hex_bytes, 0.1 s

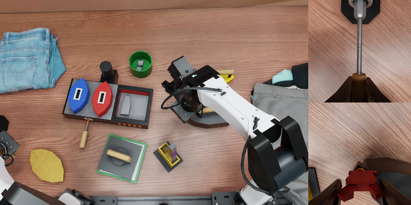R 100 812 261, -4 100 -1, 77 4 64, 43. L -464 804 147, -30 91 29, 70 0 72, 16. Camera 893, 0 94 34, 100 0 0

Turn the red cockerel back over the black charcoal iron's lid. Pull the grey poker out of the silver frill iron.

8027F98028017F7A0B96376F8007BE800800800DFF
